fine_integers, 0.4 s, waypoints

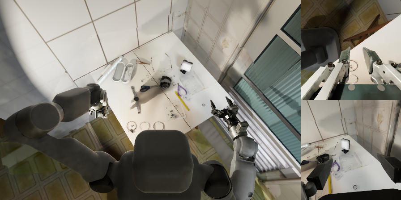R 425 -331 214, 93 26 -25, 27 -96 -2, 88. L 336 300 129, 0 0 -100, 100 -9 0, 26. Camera -39 25 1252, 39 2 -92, 3 -100 -1
42506,-33137,21432,-23341,-2942,-17950,8820,33648,29967,12932,23127,21232,-51,2569

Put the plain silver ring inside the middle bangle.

42506,-33137,21432,-23341,-2942,-17950,8820,34056,31362,13396,23111,21240,-21,2628
